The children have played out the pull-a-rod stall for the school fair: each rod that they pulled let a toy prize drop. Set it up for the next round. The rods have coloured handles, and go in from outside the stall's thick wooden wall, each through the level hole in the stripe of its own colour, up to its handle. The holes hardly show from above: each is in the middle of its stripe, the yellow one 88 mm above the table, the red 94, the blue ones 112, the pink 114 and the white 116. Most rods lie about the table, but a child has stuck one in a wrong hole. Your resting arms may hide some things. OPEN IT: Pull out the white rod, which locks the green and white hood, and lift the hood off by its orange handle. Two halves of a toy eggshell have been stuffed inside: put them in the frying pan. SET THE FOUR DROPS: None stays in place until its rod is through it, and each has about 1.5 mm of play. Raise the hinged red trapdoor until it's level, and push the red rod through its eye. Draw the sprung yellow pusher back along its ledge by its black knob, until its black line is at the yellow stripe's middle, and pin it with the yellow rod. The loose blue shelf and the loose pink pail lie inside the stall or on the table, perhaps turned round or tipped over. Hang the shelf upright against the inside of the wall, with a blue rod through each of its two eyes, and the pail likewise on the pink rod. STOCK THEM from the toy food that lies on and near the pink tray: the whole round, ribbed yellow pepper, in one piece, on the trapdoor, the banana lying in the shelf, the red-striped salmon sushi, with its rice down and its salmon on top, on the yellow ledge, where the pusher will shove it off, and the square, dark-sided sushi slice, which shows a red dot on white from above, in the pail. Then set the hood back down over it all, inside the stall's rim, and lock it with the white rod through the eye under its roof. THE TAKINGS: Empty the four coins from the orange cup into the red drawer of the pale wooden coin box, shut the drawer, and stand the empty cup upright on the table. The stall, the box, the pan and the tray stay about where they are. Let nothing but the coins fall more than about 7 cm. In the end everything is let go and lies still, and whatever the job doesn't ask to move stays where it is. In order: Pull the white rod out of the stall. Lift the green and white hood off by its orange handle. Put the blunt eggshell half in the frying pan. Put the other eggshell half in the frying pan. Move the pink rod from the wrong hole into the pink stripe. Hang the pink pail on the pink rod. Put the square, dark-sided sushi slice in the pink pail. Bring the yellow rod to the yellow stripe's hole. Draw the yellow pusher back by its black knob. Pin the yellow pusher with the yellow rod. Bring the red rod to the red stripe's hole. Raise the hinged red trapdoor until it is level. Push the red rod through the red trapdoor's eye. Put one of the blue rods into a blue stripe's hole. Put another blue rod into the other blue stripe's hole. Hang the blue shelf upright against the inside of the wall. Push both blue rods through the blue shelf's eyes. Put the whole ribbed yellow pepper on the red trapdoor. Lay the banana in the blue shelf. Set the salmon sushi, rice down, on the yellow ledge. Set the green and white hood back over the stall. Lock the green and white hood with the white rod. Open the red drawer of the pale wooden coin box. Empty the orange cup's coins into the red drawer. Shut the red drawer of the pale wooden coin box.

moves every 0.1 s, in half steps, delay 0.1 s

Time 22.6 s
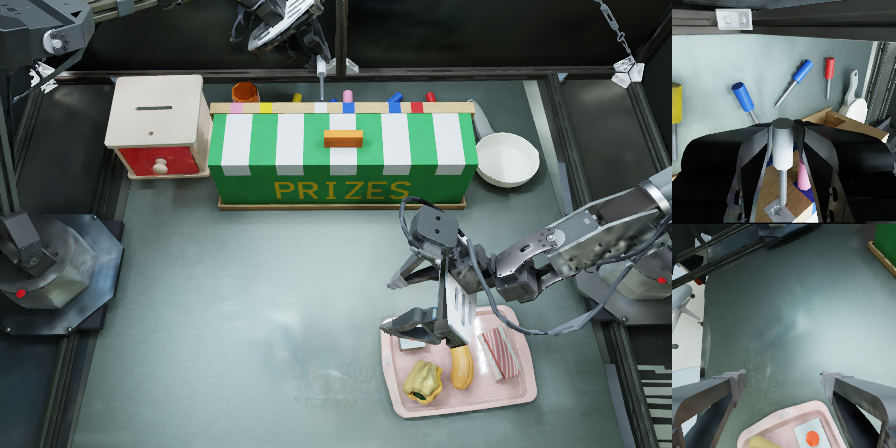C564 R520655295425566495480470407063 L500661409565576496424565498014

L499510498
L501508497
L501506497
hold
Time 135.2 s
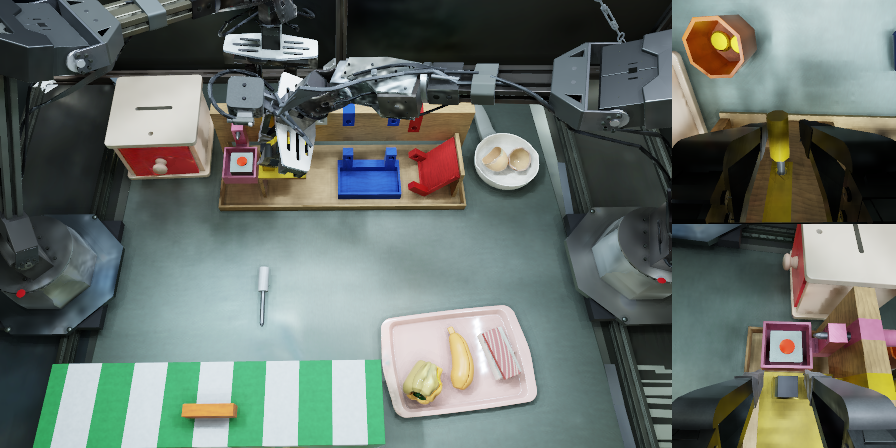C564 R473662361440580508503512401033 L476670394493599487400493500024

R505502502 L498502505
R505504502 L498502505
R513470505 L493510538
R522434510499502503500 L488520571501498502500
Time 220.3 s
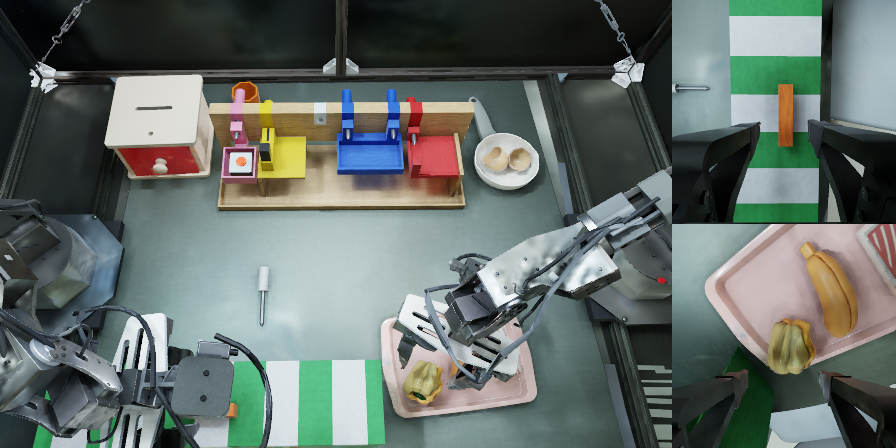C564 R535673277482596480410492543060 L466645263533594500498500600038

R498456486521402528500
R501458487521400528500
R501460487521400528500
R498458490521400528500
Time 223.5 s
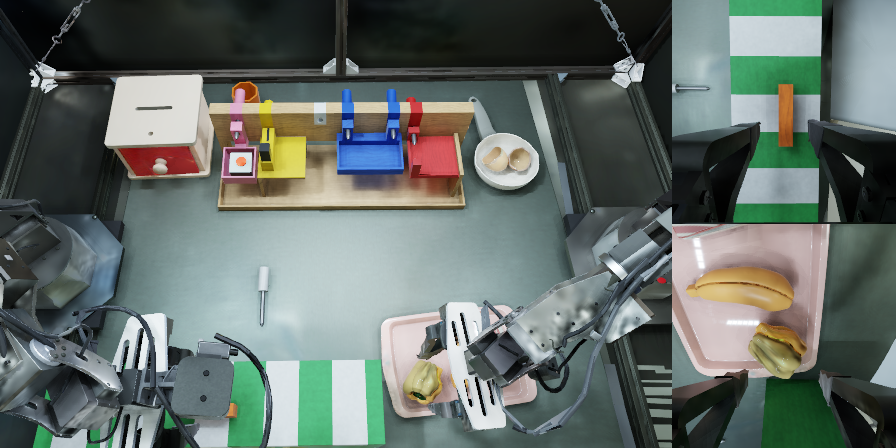C564 R536676275472596495488501599060 L466645263533594500498500600038

R496558495500494500500
R499550494
R507536492
R509518491
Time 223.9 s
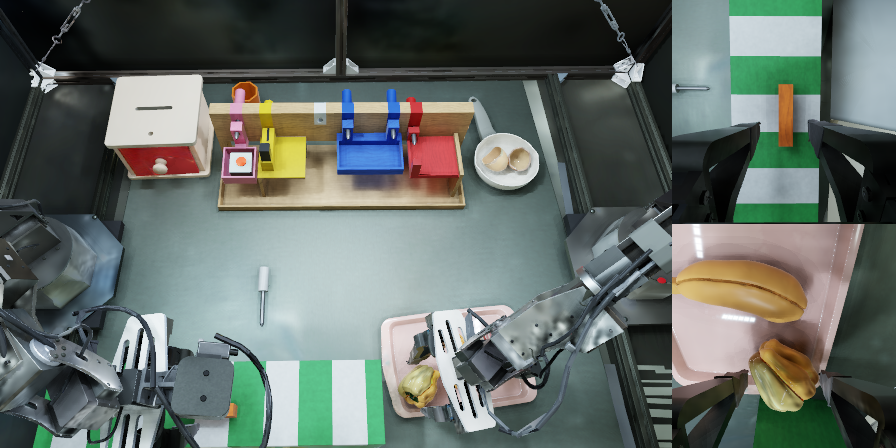C564 R534685274472596495482500598060 L466645263533594500498500600038

R506504493
R506500493
R504500494
R506500495
R503500497
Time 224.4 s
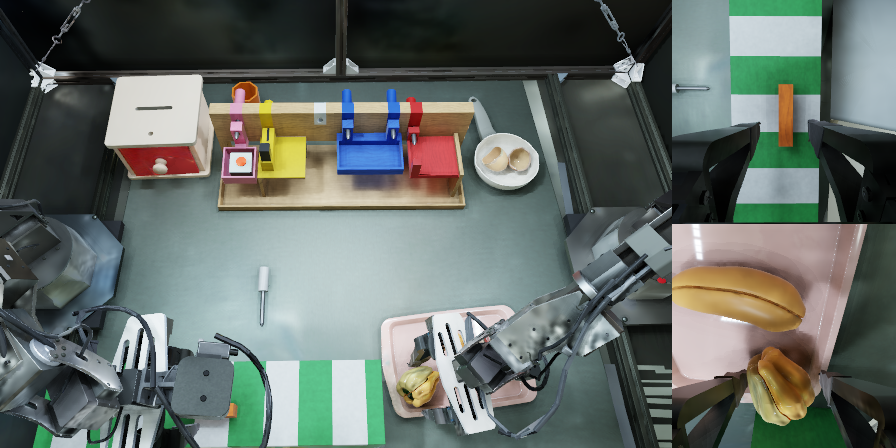C564 R535686274472596495482500598060 L466645263533594500498500600038

hold
hold
R500462491498500501500
R501420487495498504500
R500408491498498505500
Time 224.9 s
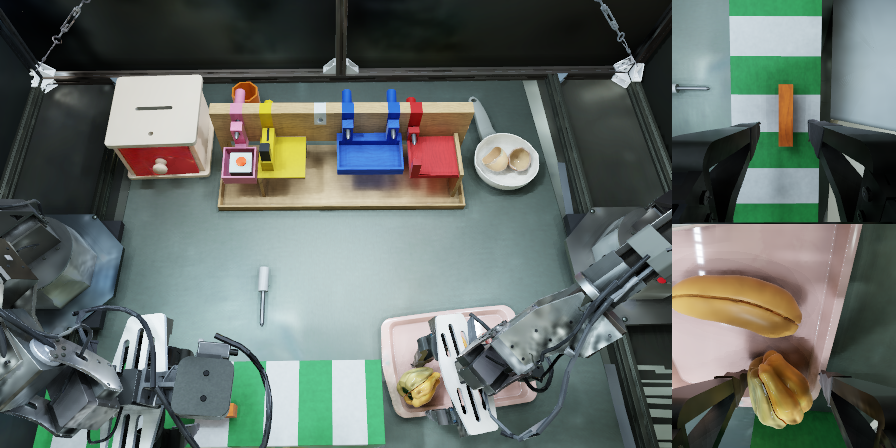C564 R537685274474596495482500598060 L466645263533594500498500600038

R502418504499502503500
R501448506
R494464501
R488476499
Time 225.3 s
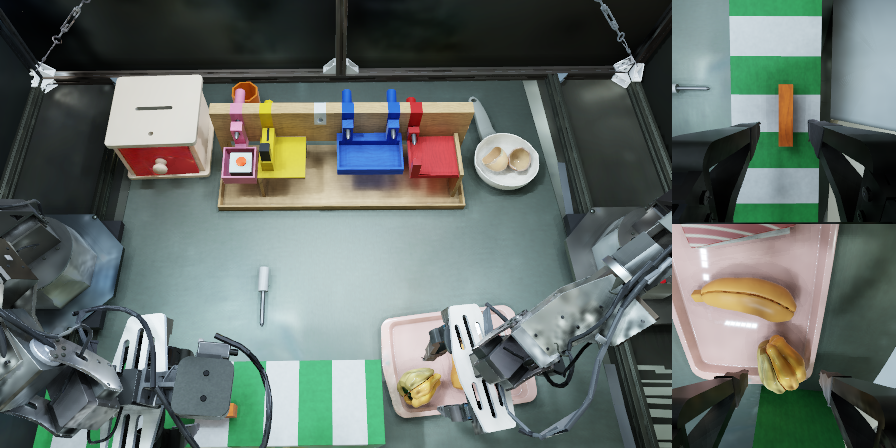C564 R539676274475597496483500599060 L466645263533594500498500600038

R488480497498498505500
R487478495496498506500
R487478495496500506500
R487482495
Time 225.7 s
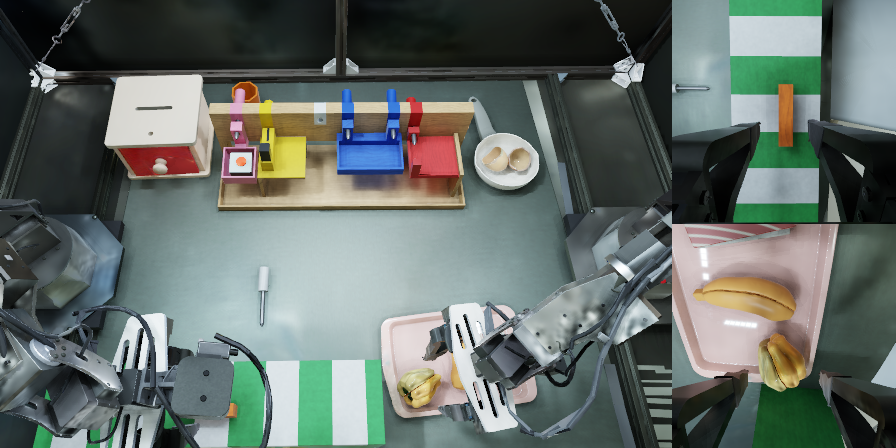C564 R539675274475597496483500599060 L466645263533594500498500600038

R491490500
R496496500
hold
hold
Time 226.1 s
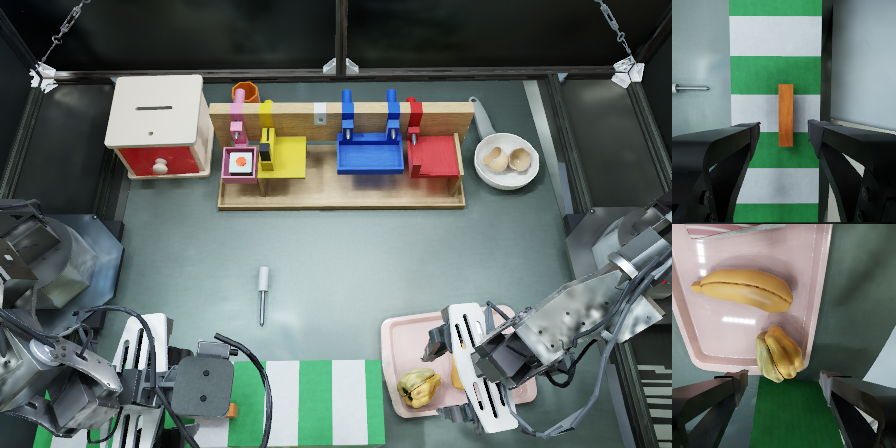C564 R538673273473596495483501598060 L466645263533594500498500600038

hold
R493494510490534498500
R491490519482568495500
R492486517474592492500
R497484512472598491500
R501482506470602492500
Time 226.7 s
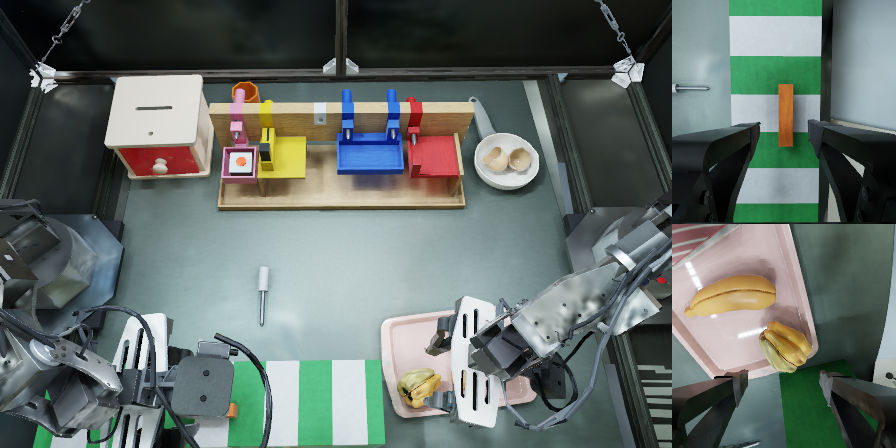C564 R536671276473596495526512596060 L466645263533594500498500600038

R504484505469602490500
R504484505469602490500
R504484505469602490500
R507482501469602490500
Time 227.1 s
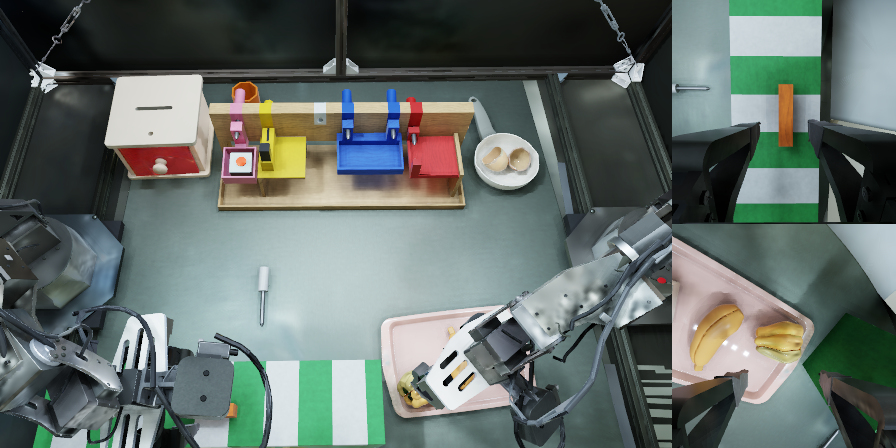C564 R537669277475597494579524556060 L466645263533594500498500600038

R505482498469602490500
R505482498471602489500
R504482498470602487500
R505484496468602488500
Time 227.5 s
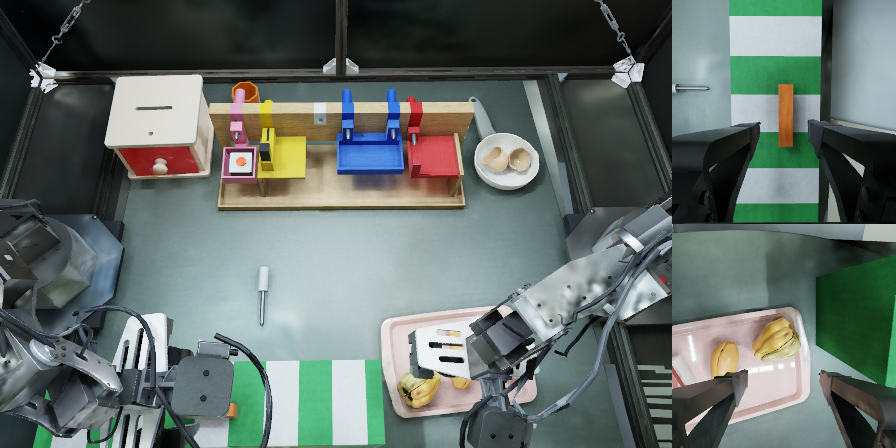C564 R538666277476597493597523490060 L466645263533594500498500600038

R504486494468604488500
R503488492470604487500
R503490492470602487500
R502496490472602486500
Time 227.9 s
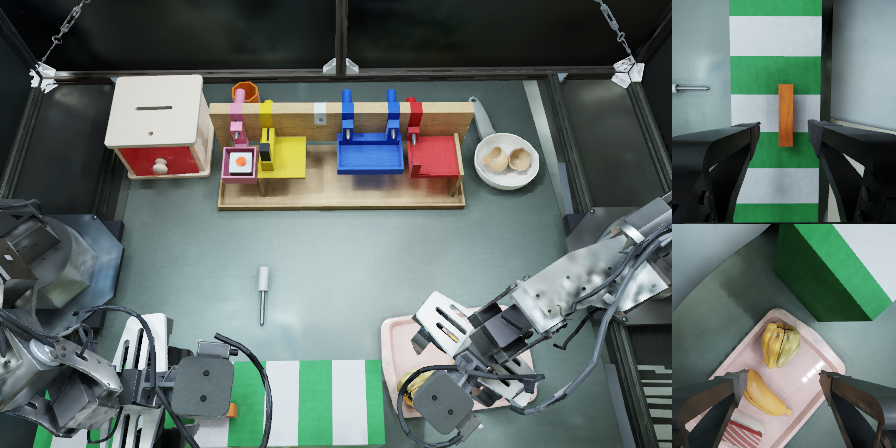C564 R538664276478597491569509428060 L466645263533594500498500600038

R500504491472602486500
R504514494473602484500
R507526497476604480500
R505530498476604480500
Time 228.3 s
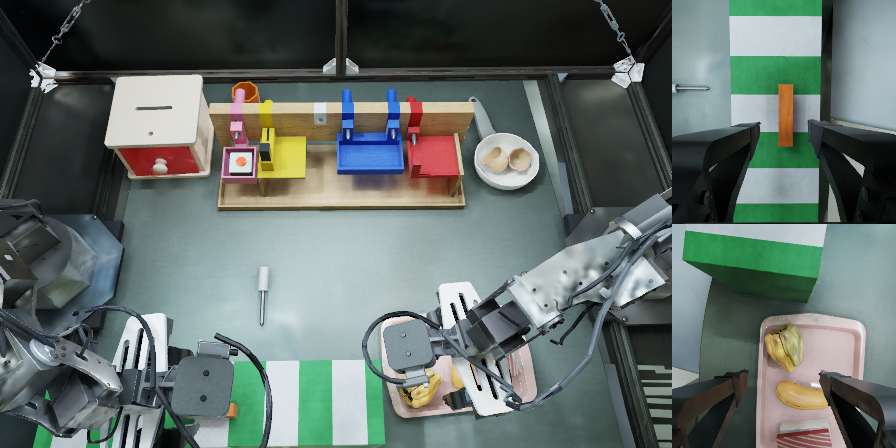C564 R538664275479597488509490401060 L466645263533594500498500600038

R505536498478602479500
R505540498478602479500
R504540498478602479500
R502540499478602479500
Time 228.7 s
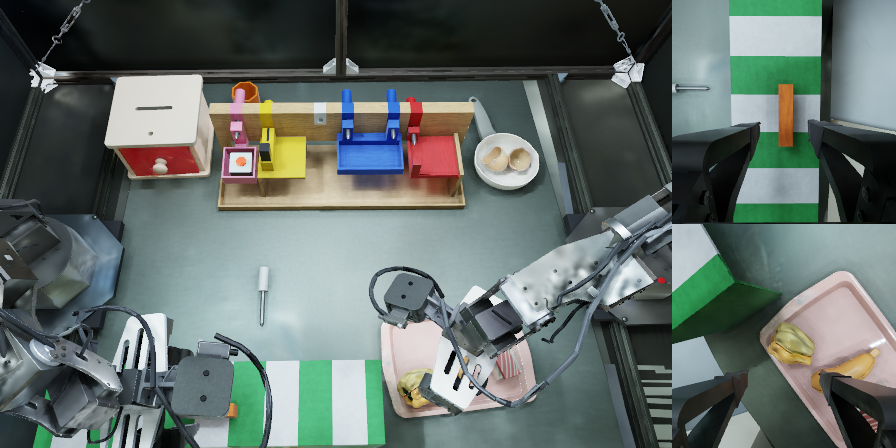C564 R537666274479597486444476420060 L466645263533594500498500600038

R503540501477602478500
R502540504479602477500
R504540505479600477500
R504542505479602477500
